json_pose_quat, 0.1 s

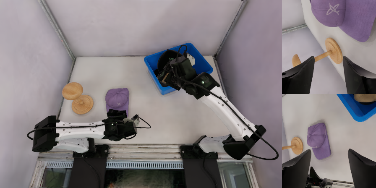R 285 -104 335, 75 24 -61, -16 -84 -52, 65. L 182 180 138, 84 9 -54, -53 -10 -84, 50. Camera -177 -7 965, 51 3 -86, 1 -100 -3
{"right": {"position": [0.285, -0.104, 0.335], "rotation": [0.215, -0.879, 0.187, -0.382], "gripper": 0.065}, "left": {"position": [0.182, 0.180, 0.138], "rotation": [0.352, -0.665, 0.571, -0.328], "gripper": 0.050}}

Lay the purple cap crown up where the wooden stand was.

{"right": {"position": [0.284, -0.104, 0.335]}, "left": {"position": [0.174, 0.182, 0.138], "rotation": [0.341, -0.667, 0.587, -0.308]}}
